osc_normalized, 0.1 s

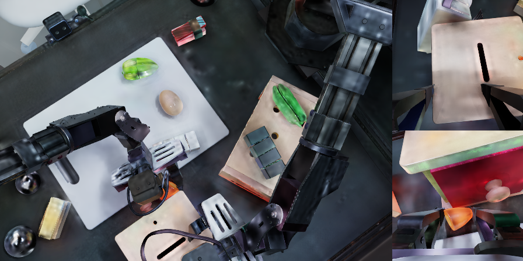R 125 -3 17, 71 -1 -70, -17 -97 -16, 40. L 250 -11 123, -3 -61 -79, -100 9 -4, 57. Camera 164 30 794, -15 11 -98, 57 82 1

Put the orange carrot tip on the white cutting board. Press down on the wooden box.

[-0.024, -0.005, 0.045, -0.005, -0.001, -0.001, 0.17, 0.000, 0.004, 0.001, 0.000, 0.000, 0.000, -0.83]
